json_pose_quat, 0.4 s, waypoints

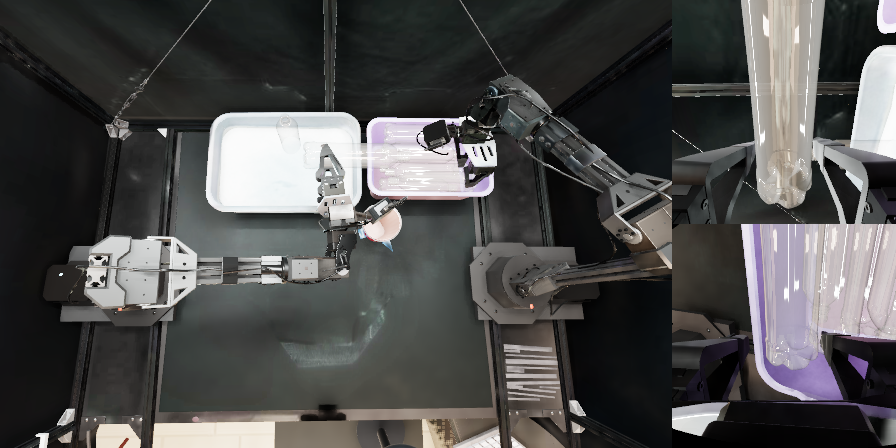R 246 -320 145, -40 -6 -92, 92 -2 -40, 58. L 242 4 262, 100 5 0, 0 1 -100, 50. Camera -2 0 857, 18 -3 -98, 0 -100 3
{"right": {"position": [0.246, -0.320, 0.145], "rotation": [0.123, -0.695, -0.690, 0.165], "gripper": 0.058}, "left": {"position": [0.242, 0.004, 0.262], "rotation": [0.515, -0.511, 0.489, -0.484], "gripper": 0.050}}

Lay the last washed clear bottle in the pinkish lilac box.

{"right": {"position": [0.246, -0.271, 0.238], "rotation": [0.050, -0.708, -0.699, 0.084], "gripper": 0.059}, "left": {"rotation": [0.515, -0.511, 0.490, -0.483], "gripper": 0.025}}
